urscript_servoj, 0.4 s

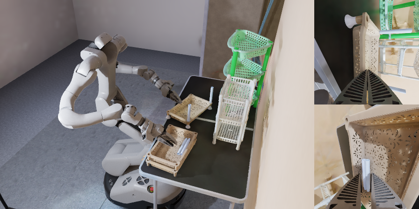R joints -103 -59 -1 -135 154 31 -41, 541 -237 101, 73 24 -64, -67 7 -74, 27. L joints 127 14 -26 -121 -115 36 16, 438 269 58, 87 -34 -37, 35 -12 93, 0. Camera 886 -1462 1253, -28 77 -56, 94 34 0
servoj([-1.7988, -1.0234, -0.0224, -2.3542, 2.6940, 0.5407, -0.7123]) # right
rq_move(198) # right
servoj([2.2165, 0.2398, -0.4616, -2.1093, -2.0122, 0.6236, 0.2773]) # left
rq_move(255) # left

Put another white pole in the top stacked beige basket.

servoj([-1.8420, -1.0285, 0.0204, -2.3794, 2.7054, 0.5475, -0.7191]) # right
rq_move(118) # right
servoj([2.2180, 0.2397, -0.4597, -2.1043, -2.0055, 0.6183, 0.2863]) # left
